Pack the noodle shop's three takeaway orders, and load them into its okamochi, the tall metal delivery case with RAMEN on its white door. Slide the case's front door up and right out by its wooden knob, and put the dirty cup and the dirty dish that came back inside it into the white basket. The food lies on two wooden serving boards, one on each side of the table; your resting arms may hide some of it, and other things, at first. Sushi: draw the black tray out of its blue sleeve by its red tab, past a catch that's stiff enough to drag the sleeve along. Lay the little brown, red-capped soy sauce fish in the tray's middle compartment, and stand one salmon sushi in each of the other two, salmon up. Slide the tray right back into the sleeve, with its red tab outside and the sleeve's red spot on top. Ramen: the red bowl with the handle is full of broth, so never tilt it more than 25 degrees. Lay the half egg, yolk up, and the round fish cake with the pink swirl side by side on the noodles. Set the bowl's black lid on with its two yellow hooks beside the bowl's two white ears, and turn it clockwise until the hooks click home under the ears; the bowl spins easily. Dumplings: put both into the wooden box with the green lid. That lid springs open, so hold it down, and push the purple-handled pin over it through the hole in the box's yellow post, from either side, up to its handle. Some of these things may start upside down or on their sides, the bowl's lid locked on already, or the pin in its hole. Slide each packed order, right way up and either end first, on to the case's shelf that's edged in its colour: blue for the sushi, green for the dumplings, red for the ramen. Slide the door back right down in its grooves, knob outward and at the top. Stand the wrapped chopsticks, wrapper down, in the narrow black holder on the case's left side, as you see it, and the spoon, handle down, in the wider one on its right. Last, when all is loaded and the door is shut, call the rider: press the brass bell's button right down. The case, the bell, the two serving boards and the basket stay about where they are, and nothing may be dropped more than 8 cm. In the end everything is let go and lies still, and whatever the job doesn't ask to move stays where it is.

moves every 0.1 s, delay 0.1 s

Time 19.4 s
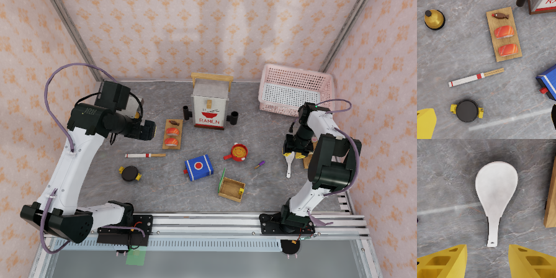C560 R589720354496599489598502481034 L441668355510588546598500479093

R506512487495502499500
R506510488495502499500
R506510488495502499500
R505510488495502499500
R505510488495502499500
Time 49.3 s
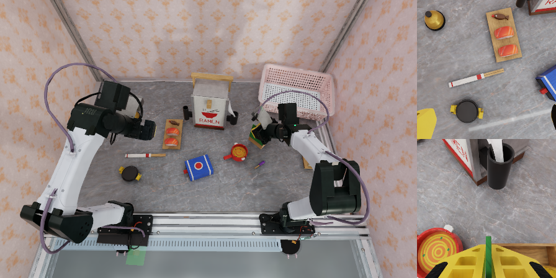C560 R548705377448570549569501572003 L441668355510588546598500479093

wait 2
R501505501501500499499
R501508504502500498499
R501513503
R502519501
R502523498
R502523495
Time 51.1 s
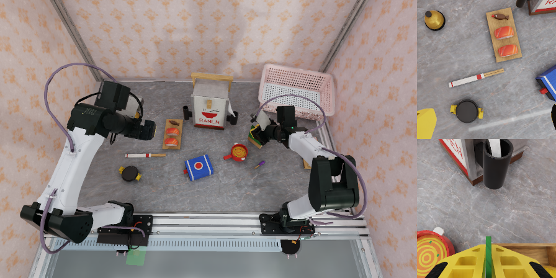C560 R548710379448568551568498573003 L441668355510588546598500479093

R502516492496501498499
R503515493497501498499
R503510496
R502504499
hold
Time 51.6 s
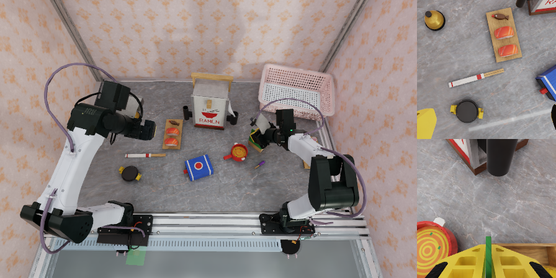C560 R549714377449571549569499572003 L441668355510588546598500479093

hold
hold
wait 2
R500500500500500501522
R500500500499500501522
R499500499499500501515
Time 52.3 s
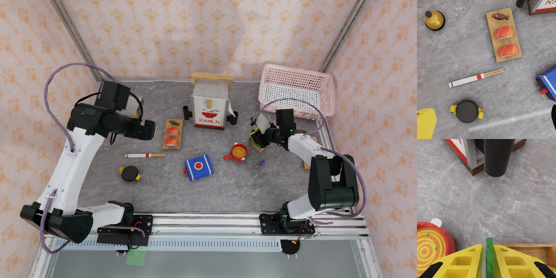C560 R549713378449570550569498572023 L441668355510588546598500479093

R499501497
R499501497
R499501498
R500498492496499501500
R502494486494498501500
R507483483494500501500
R511469483495501501500
R518461486496510502500
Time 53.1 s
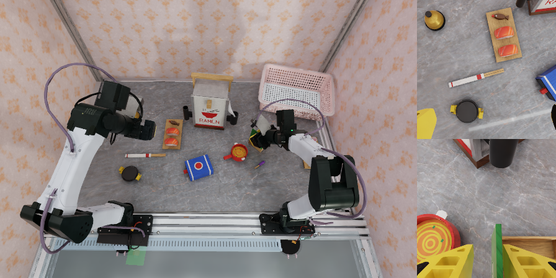C560 R551713374450573546570503572023 L441668355510588546598500479093

R521462487496516504500
R523475483491522505500
R525485481488526505500
R527491480486527504500
R528493478486528504500
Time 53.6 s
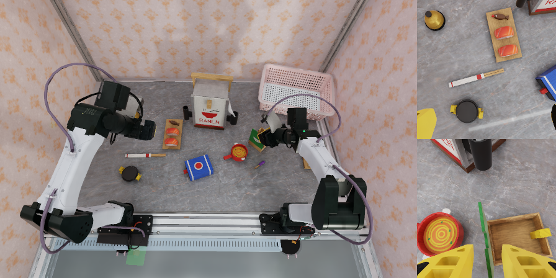C560 R558702370457573553583509556023 L441668355510588546598500479093

R528494477485529504524
R528495477485529504524
R528495476485529504512
R528494476486529504500
R528491477487529504500
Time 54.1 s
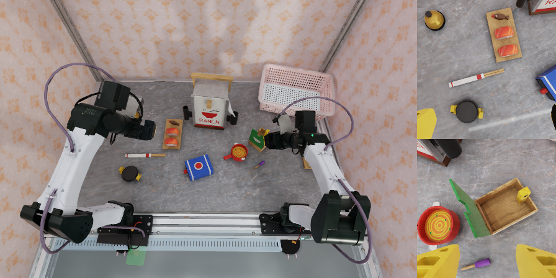C560 R566701364469579553595520526047 L441668355510588546598500479093

R528489478488529504500
R528487480489529504500
R528486480489529503500
R527487481489529503500
R527488482489529503500
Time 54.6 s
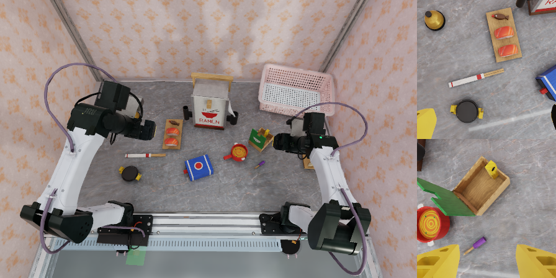C560 R575699358481584551596526492047 L441668355510588546598500479093

R528491484489529503500
R528492485489529503500
R528495488489529503500
R528498491488529503500
R528502493488529503500
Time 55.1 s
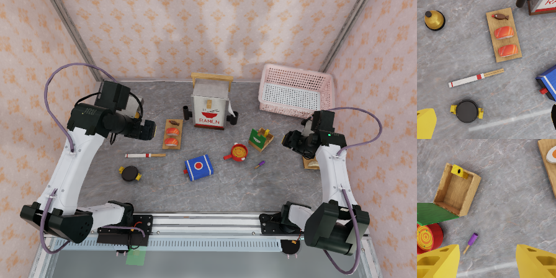C560 R584698356491589546587529460047 L441668355510588546598500479093

R529503495488530503500
R529504496488530503500
R529504498488529503500
R528506499488529503500
R527506499488529503500
